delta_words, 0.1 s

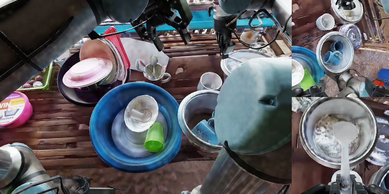R 303 565 488, 25 93 -27, 7 -30 -95, 20. L 60 331 320, 52 79 -33, 73 -60 -31, 75. Camera 768, -3 89 46, 100 3 0

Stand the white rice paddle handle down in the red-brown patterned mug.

R left 18 up 86 near 8 tipaway 0 close 20 L close 1
